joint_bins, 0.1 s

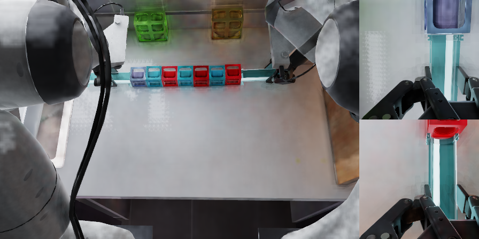R joints 5 22 -6 -133 45 145 48, 496 -185 28, -1 38 -93, 100 2 0, 37. L joints -4 21 9 -136 -27 155 -62, 491 268 22, 0 -15 -99, -100 1 0, 38. Camera -2 2 912, 37 7 -92, 2 -100 -7

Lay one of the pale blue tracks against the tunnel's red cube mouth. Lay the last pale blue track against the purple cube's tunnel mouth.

128 128 128 128 128 128 128 0 128 128 128 128 128 128 128 0
